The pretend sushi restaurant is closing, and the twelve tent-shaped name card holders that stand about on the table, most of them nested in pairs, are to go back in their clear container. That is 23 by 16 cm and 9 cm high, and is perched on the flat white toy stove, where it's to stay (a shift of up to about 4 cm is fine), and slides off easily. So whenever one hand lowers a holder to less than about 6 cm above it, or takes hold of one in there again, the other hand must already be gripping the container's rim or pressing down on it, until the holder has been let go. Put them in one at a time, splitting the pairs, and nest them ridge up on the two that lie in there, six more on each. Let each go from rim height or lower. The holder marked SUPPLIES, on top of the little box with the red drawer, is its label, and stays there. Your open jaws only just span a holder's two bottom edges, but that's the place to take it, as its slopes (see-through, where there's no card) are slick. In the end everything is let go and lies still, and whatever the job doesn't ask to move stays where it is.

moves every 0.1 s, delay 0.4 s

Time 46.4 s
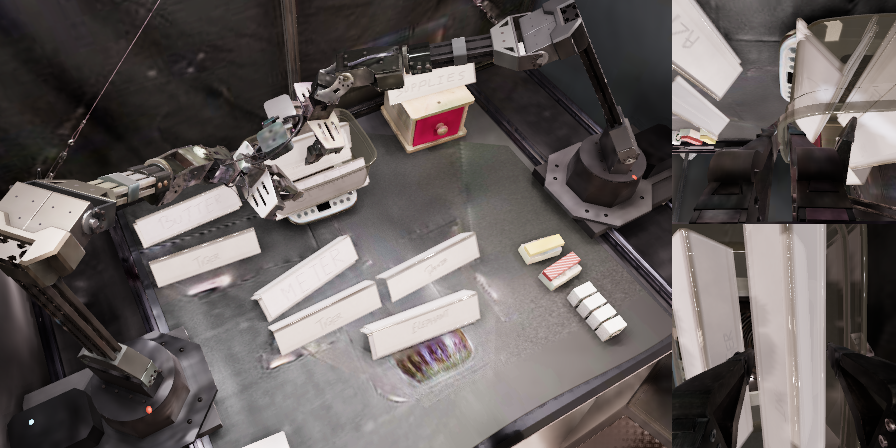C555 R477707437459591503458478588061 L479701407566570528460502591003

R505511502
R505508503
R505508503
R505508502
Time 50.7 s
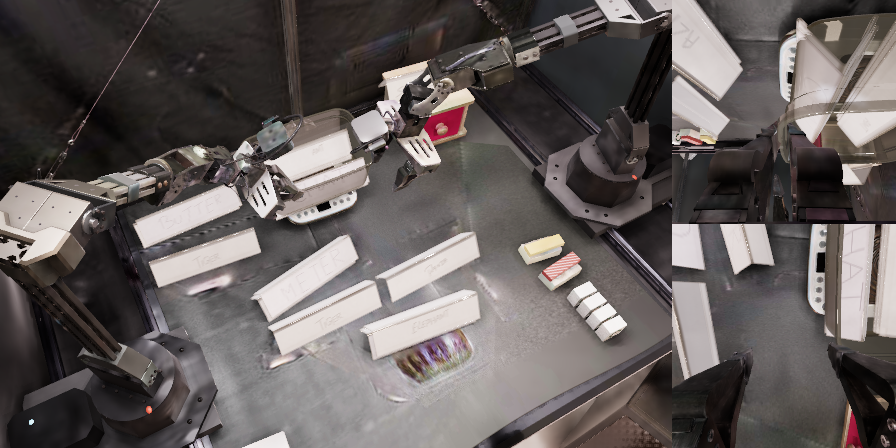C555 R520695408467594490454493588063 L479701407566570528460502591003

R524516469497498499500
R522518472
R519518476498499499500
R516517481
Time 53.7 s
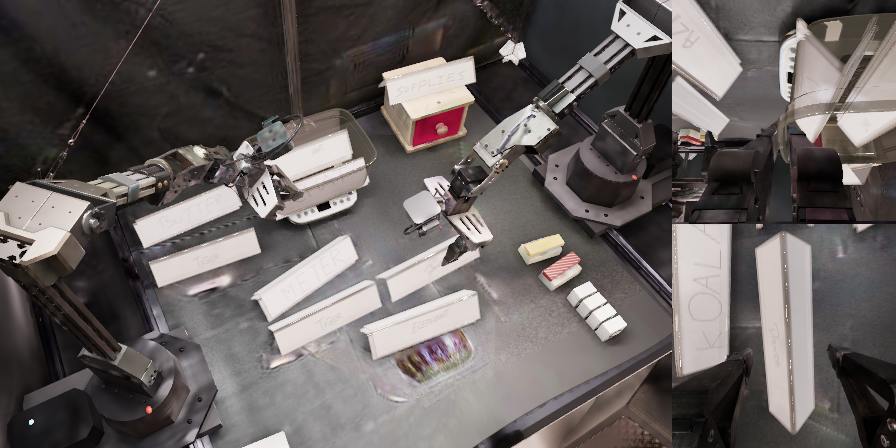C555 R540716383471594483451500587063 L479701407566570528460502591003

R500513500
R500508500
R500507500
R500506500
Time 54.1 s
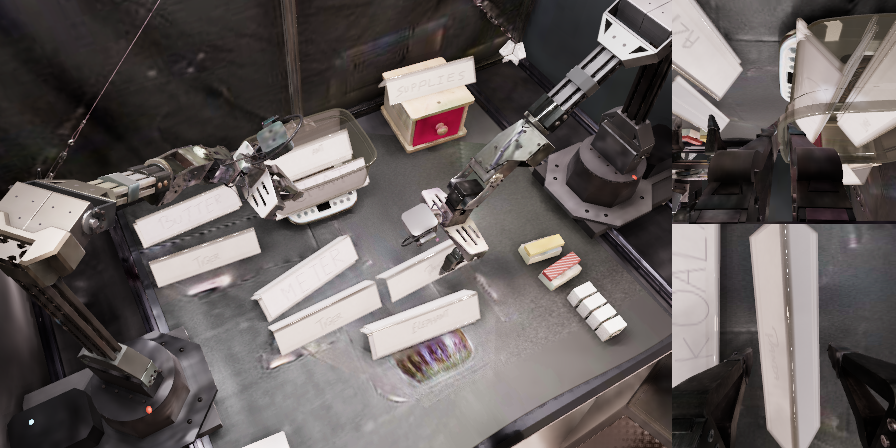C555 R540723383470594484451500587063 L479701407566570528460502591003

R500508500
R500508500
R500507500
R500505500
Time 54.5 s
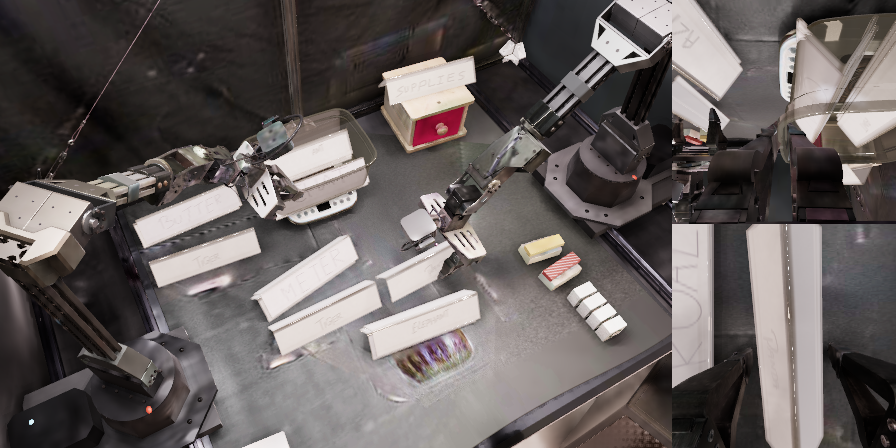C555 R540726383470594484451500587063 L479701407566570528460502591003

hold
hold
R501502501
hold
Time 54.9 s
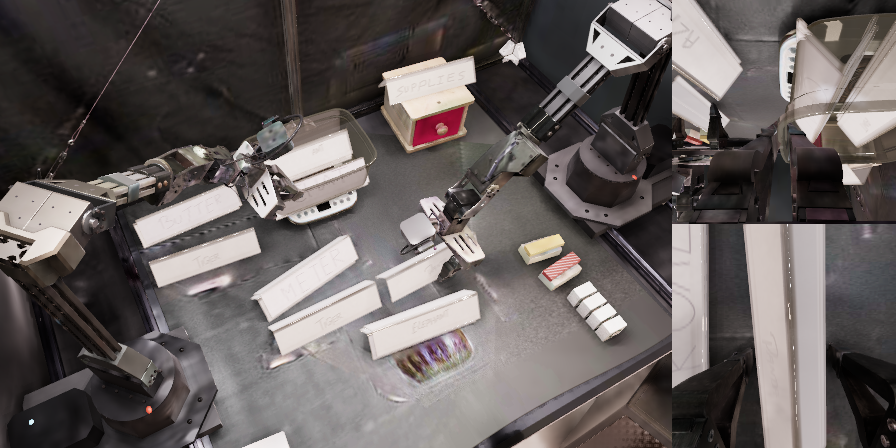C555 R539728383470594483451500587063 L479701407566570528460502591003

R501501501499500499460
R501501501499500499460
R500501501500500500460
R501501502500501500460
R501501502500501500460
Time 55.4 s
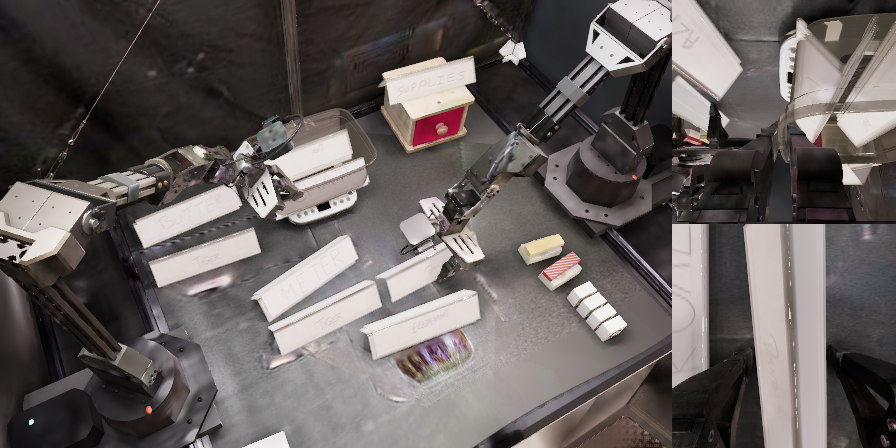C555 R539729383470594483451500587061 L479701407566570528460502591003

R501495502
R501488502
R501471501
R498455501
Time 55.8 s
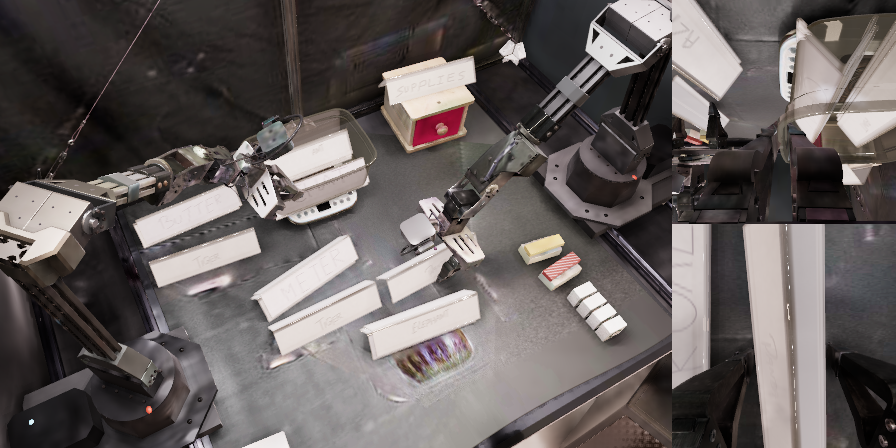C555 R539729383470594482451500587061 L479701407566570528460502591003

R491439502
R488430503
R480430514497501502490
R474433524496501501490
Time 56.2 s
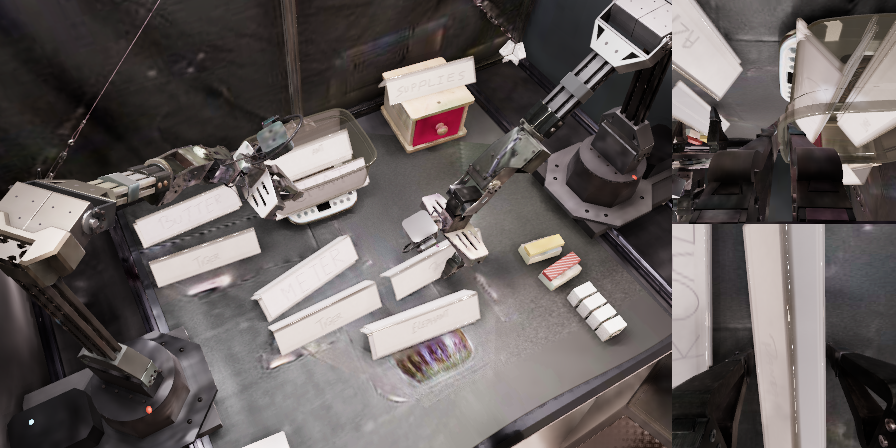C555 R541725384473595484451501587061 L479701407566570528460502591003

R470448531496503501490
R469460532496504501490
R470468531495503501490
R479477520496502502490
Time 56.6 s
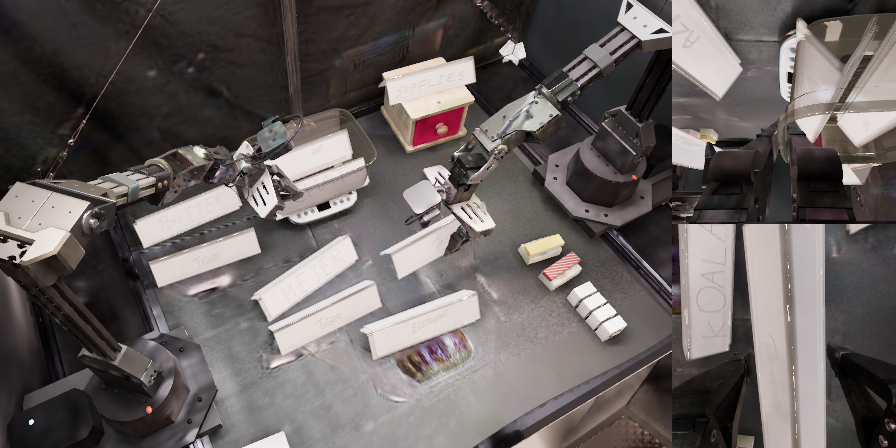C555 R538704387474595482449502586061 L479701407566570528460502591003

R478485522496503501490
R474489525496502500490
R469489532496502500490
R477490525497503501490
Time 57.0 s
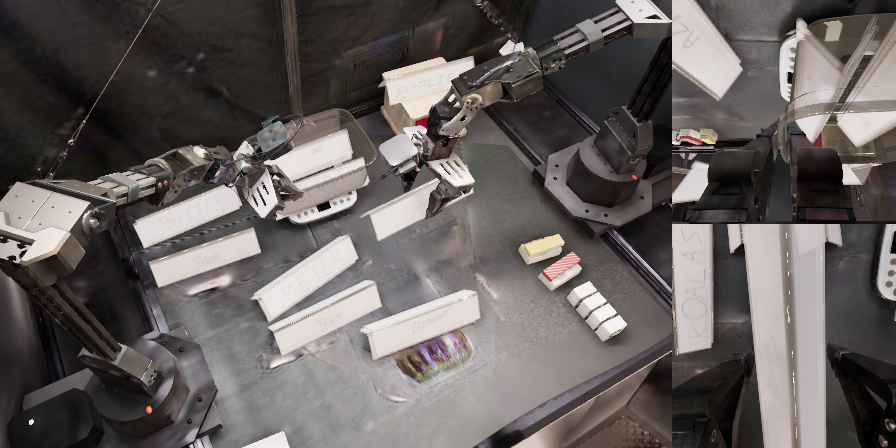C555 R530694398474594480452506588061 L479701407566570528460502591003

R477490524496503501490
R474491525496501501490
R470491532496502501490
R477491526497503501490
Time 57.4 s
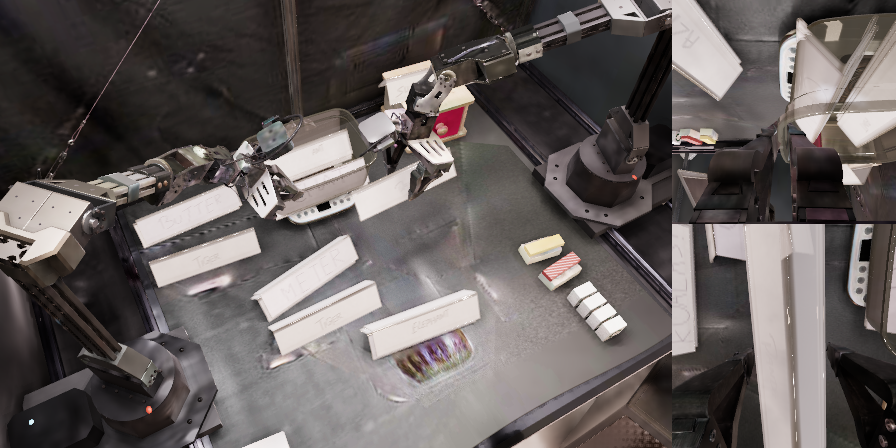C555 R522693407476594477454510588061 L479701407566570528460502591003

R477490524497503501490
R473490525496501501490
R469489531496502501490
R477489526497503501490
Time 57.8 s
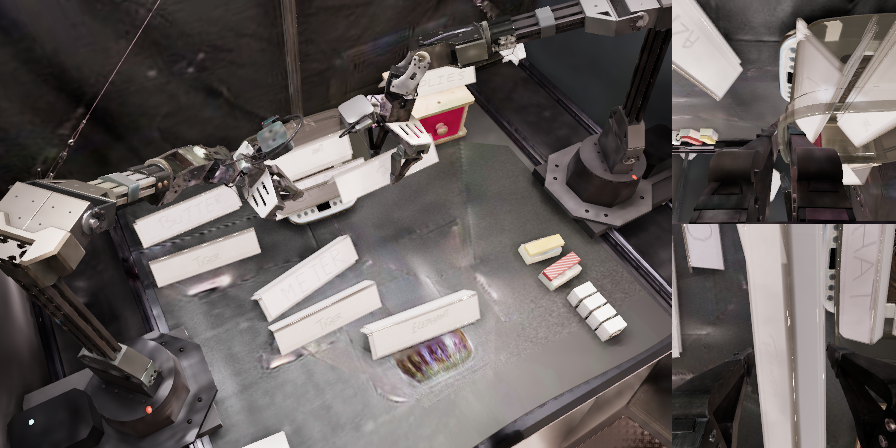C555 R515694415477594474455513588061 L479701407566570528460502591003

R476488524497502501490
R471488523497501501490
R467488528496501501490
R476487524497502502490
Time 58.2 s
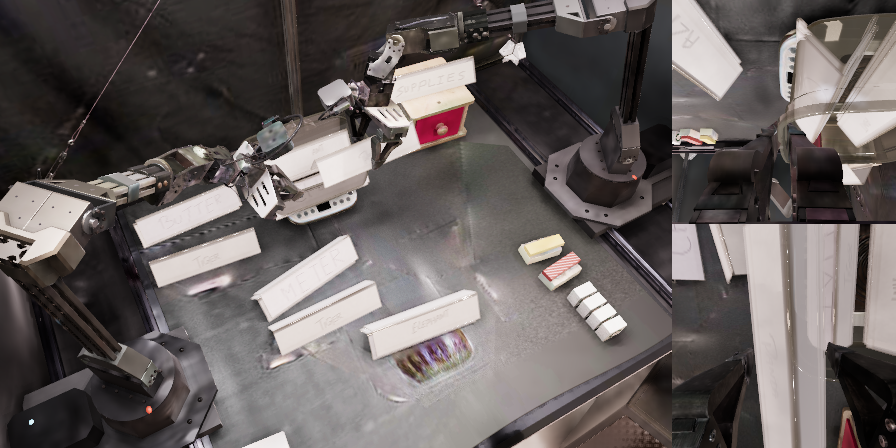C555 R508694422479593471456517588061 L479701407566570528460502591003

R472485514498501503490
R464483506498501503490
R462483500498500503490
R471495489
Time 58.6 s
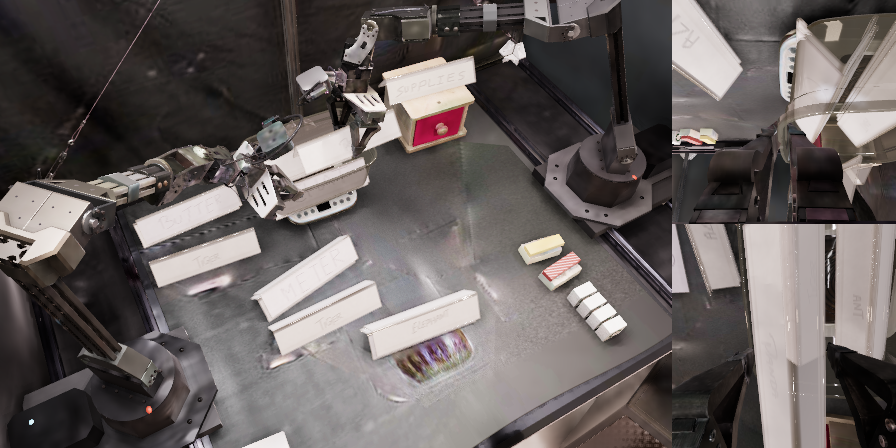C555 R499694431481593468458521588061 L479701407566570528460502591003

R478505479500500503490
R482509473500500503490
R488512477500499504490
R494514486500499503490
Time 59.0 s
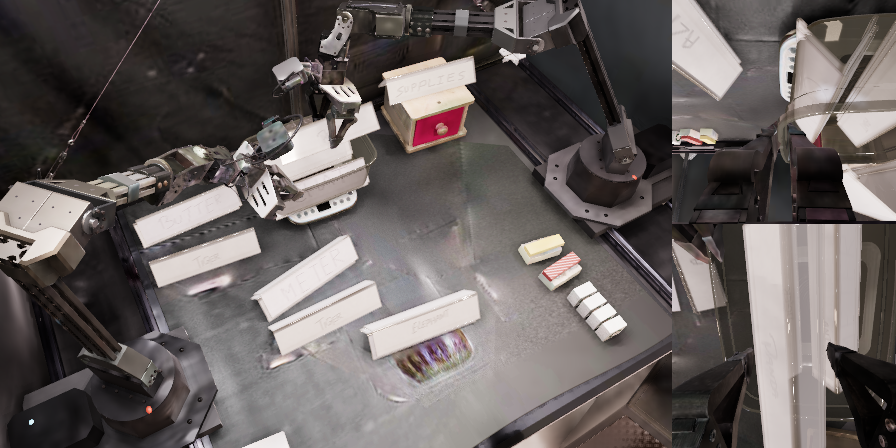C555 R489694432480592467459522588061 L479701407566570528460502591003

R499513493
R500510496
R500505495
R500502494
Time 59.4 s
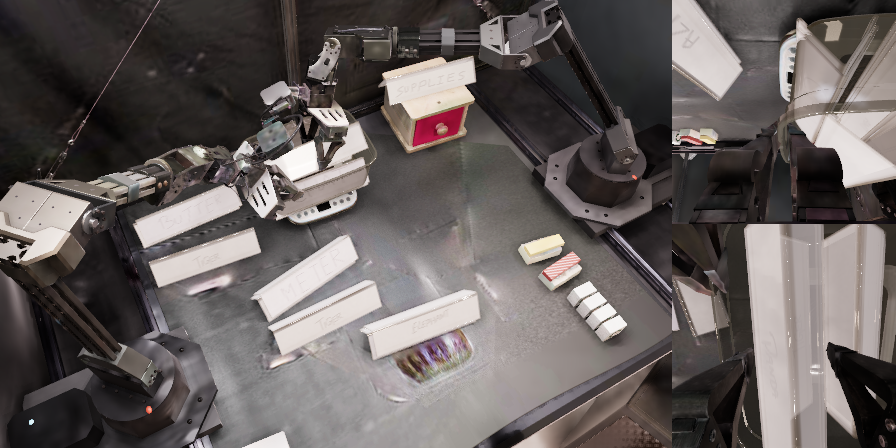C555 R485702424480592468458522588061 L479701407566570528460502591003

R499500495
R499498495
R499499496
R499498496
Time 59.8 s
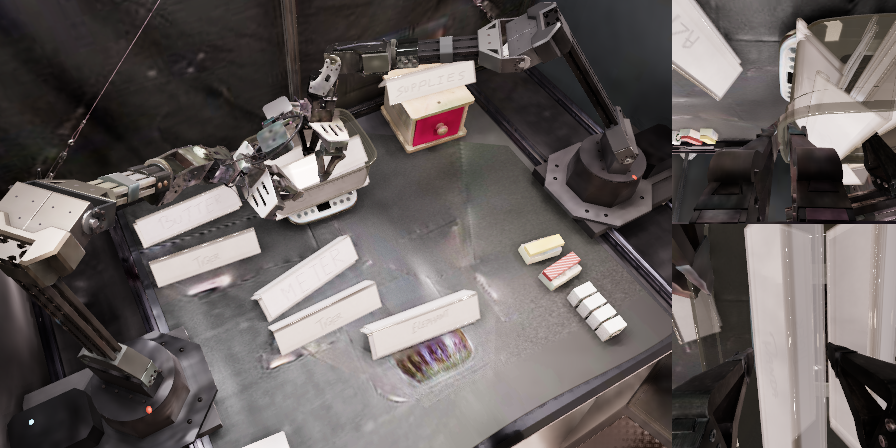C555 R485708424480593468459522588061 L479701407566570528460502591003

R499498495
R499497496
R498493498
R498491500
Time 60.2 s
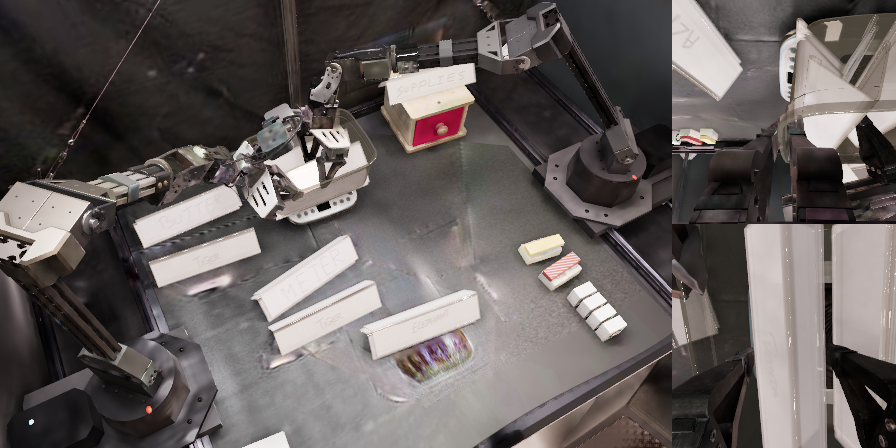C555 R486711423480593468459522588061 L479701407566570528460502591003

R499492499
R499492499
R499492499
R499491499
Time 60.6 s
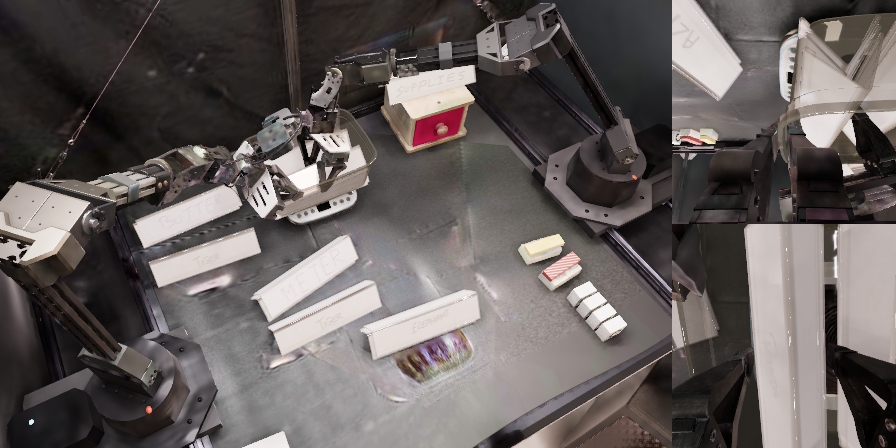C555 R486713422480592468458522588061 L479701407566570528460502591003

R499492500
R499492501
R499492500
R498492501
R499494501
R499496501
R499498501
hold
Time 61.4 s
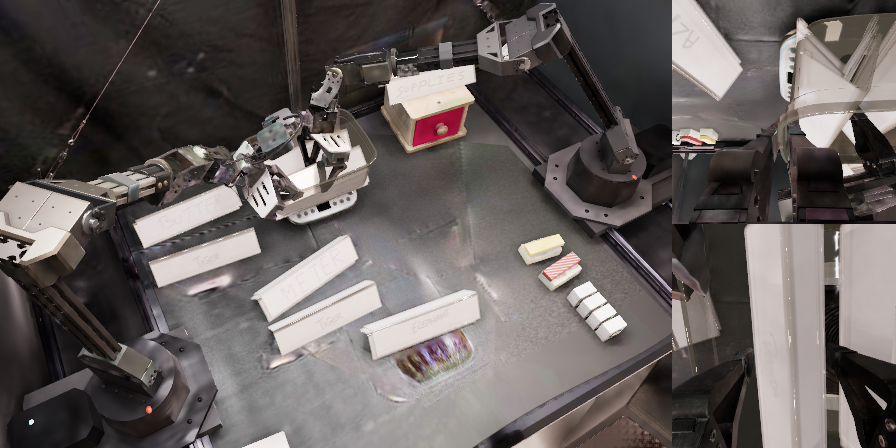C555 R486712422480592467458522588061 L479701407566570528460502591003

hold
hold
R499499501500501501514
hold
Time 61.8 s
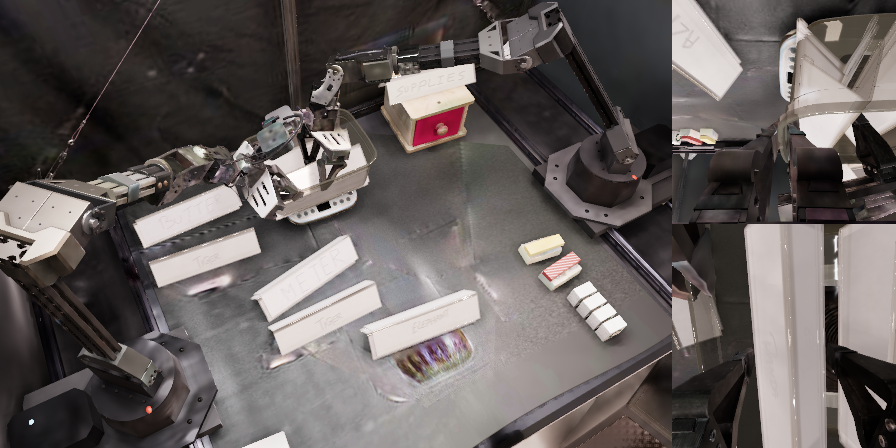C555 R486711422479592467458522588061 L479701407566570528460502591003

hold
R501502500
R502503500
R501502500
hold
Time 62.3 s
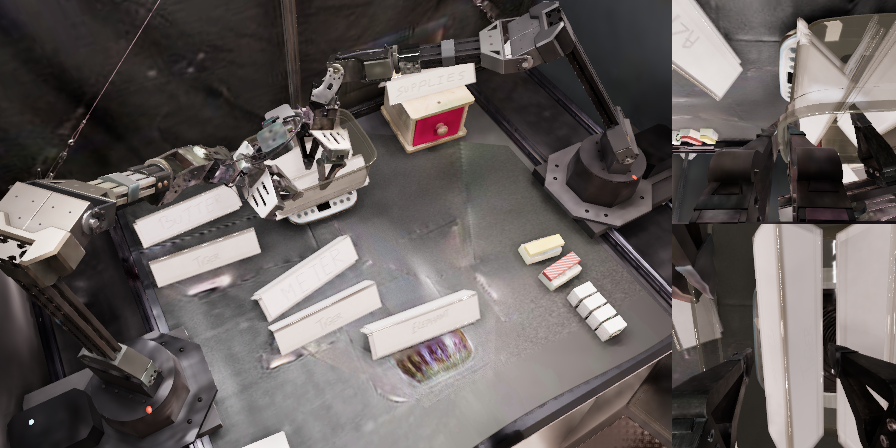C555 R485710422478592467458521588063 L479701407566570528460502591003

hold
R501488504
R502476508
R505456513
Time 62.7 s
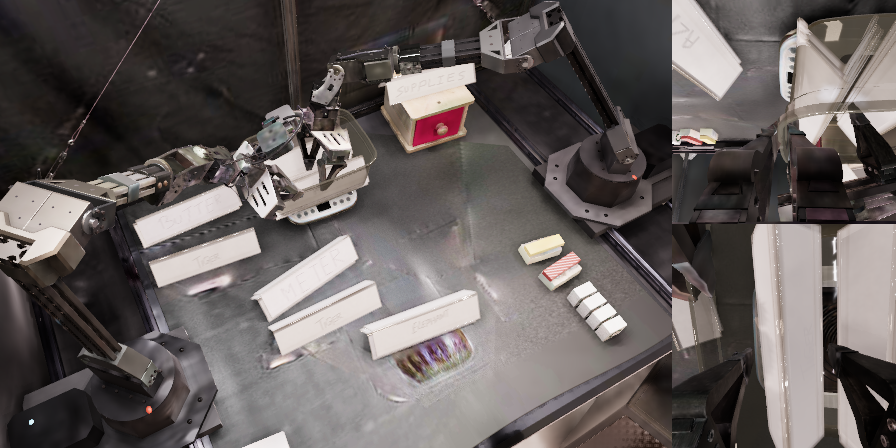C555 R485711422478592467458521588063 L479701407566570528460502591003

R507443517
R524445511502501502500
R540455503503501502500
R543476488503501501500
R536494476503500501500
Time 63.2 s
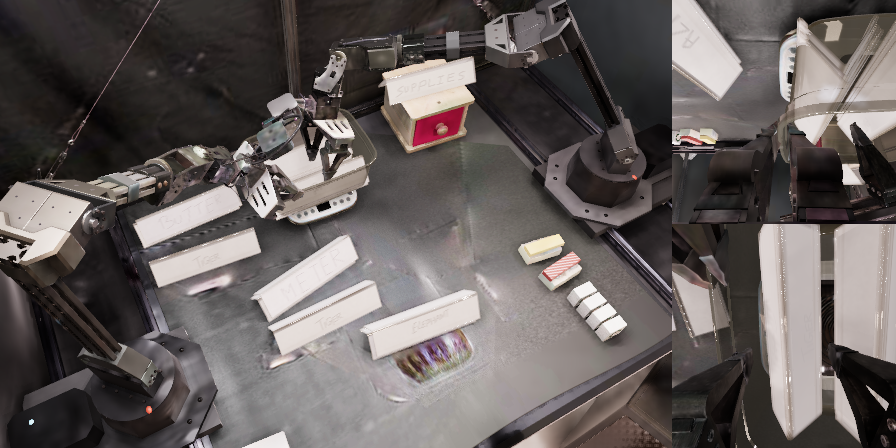C555 R488700425479592467458522588063 L479701407566570528460502591003

R532506468
R521507474
R518508474502500500500
R518511470503501500500
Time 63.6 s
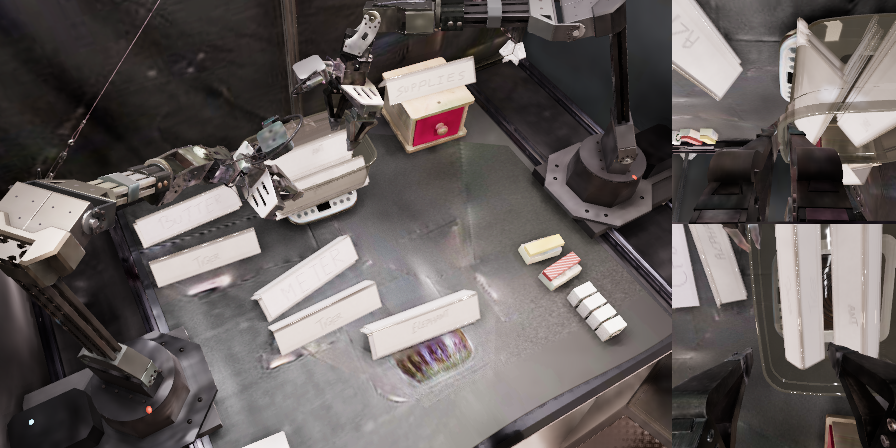C555 R501687424475592470460518590063 L479701407566570528460502591003

R520513463503500500500
R514511469
R513512471503500500500
R514513470503501500500
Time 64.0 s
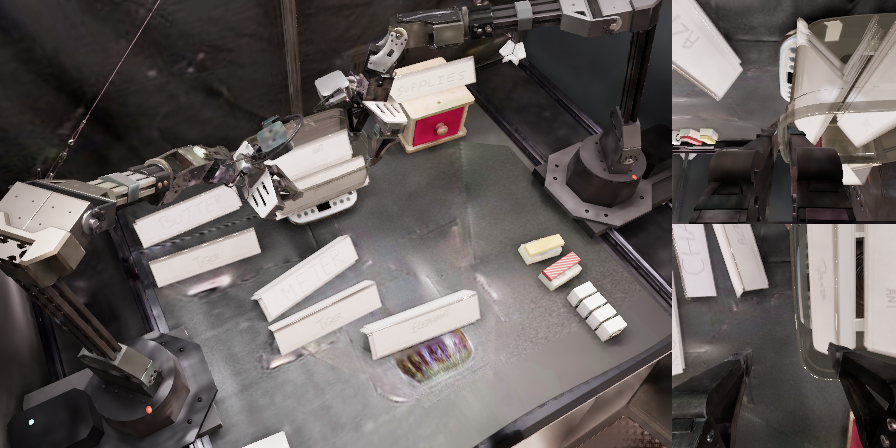C555 R508688416474592472460516590063 L479701407566570528460502591003

R516514462504500500500
R513512469503499499500
R512513470503499500500
R512514470503500500500
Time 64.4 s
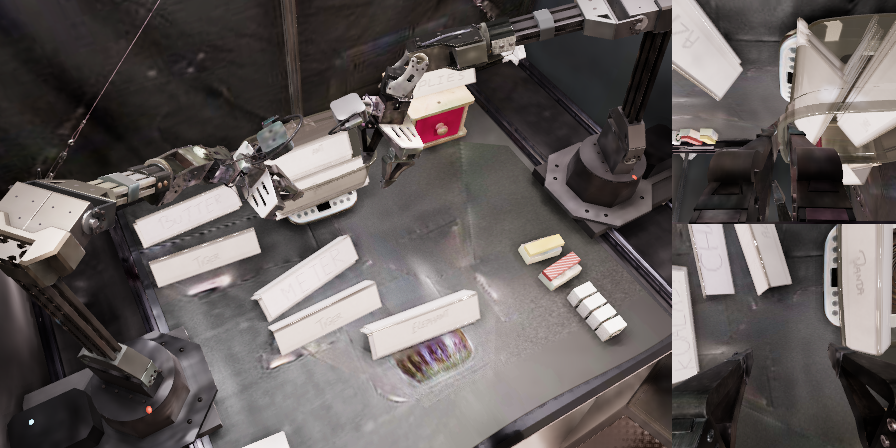C555 R513690406473593474461514591063 L479701407566570528460502591003

R514515462504500500500
R511513469503499500500
R511514470503498500500
R512515470504500500500
